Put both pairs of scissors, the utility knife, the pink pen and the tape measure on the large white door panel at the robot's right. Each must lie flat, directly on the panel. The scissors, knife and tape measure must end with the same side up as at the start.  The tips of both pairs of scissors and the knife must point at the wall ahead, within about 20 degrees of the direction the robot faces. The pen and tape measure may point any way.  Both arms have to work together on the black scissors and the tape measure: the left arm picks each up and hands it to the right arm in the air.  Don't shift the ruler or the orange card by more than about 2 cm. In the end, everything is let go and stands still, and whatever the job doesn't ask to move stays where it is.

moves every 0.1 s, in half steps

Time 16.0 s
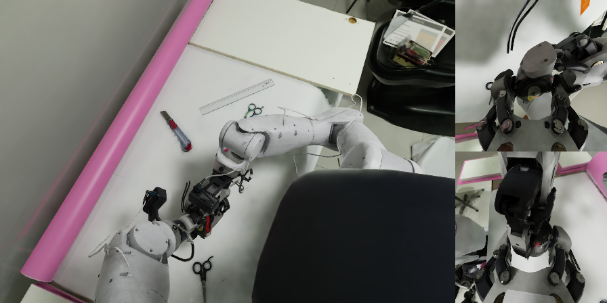C568 R475695280453549427418506557075e579683342 L478696283540583539566444551069e473585210

hold
hold
hold
L498500501500500500516
L498500501500500500516
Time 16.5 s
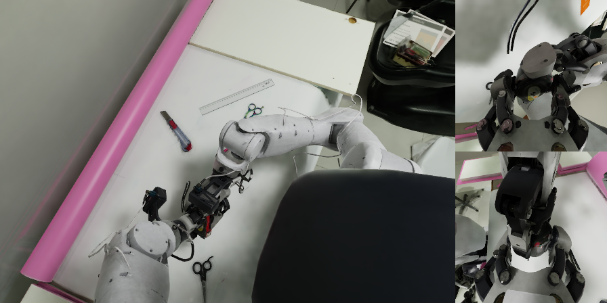C568 R475696279453549427418507557075e580683342 L478695283540583539566444551076e473585210

L500500500500500500513
R499498505 L506504494
R499498505 L506504494
R498498504 L502502496
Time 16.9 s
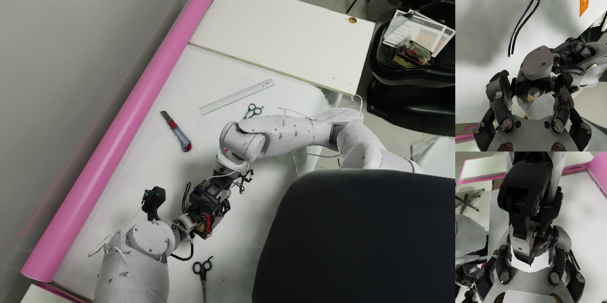C568 R476696279453549427418507557075e580683342 L478695284540583540566444551083e473585209

L502502496
L490480487
L480458477
L466448469499486498500
